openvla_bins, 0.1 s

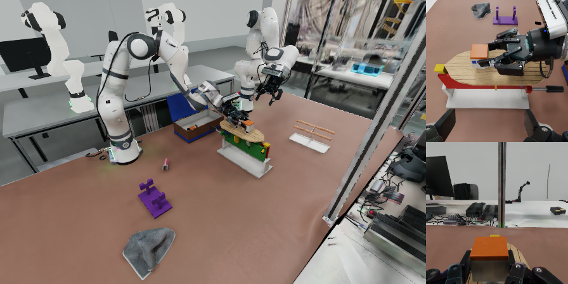R 182 -95 1059, 66 62 -42, -72 38 -57, 47. L 285 -226 1129, -50 87 2, -69 -42 59, 85. Camera 775, 0 -82 -58

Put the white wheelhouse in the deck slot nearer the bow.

128 129 129 128 128 128 102 128 128 128 128 128 128 254
